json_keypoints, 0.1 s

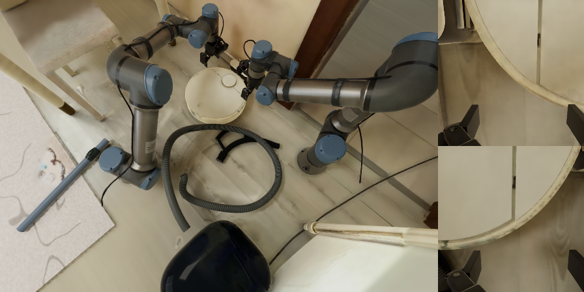R 351 -175 123, 0 1 -100, 68 -74 -1, 88. L 595 28 109, -1 2 -100, -65 76 2, 88. Camera -264 13 1038, 34 0 -94, -5 -100 -1
{"right": {"points": [351.7, -176.3, 242.6, 314.9, -135.2, 123.3, 387.5, -214.5, 122.0]}, "left": {"points": [595.6, 25.1, 228.6, 559.9, 68.6, 109.8, 630.1, -12.9, 107.6]}}

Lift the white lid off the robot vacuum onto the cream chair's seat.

{"right": {"points": [356.6, -166.6, 228.6, 322.6, -123.1, 109.2, 392.3, -205.1, 108.0]}, "left": {"points": [595.4, 25.1, 228.9, 559.7, 68.5, 110.1, 630.1, -12.8, 107.9]}}
